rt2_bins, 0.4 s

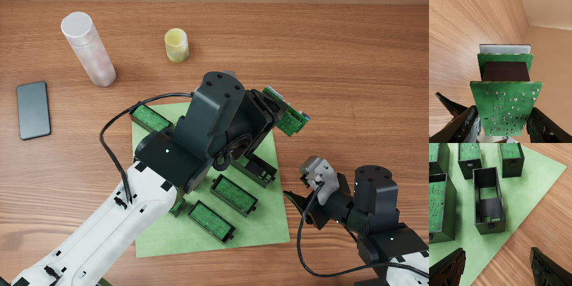R 235 -132 87, 55 56 -61, 70 -71 -2, 57. L 313 -61 268, 44 -74 -51, 31 -41 86, 34. Camera 45 49 863, 35 -1 -94, -2 -100 1

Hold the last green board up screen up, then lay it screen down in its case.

0 135 102 138 128 126 92 82 124 122 105 138 160 129 193
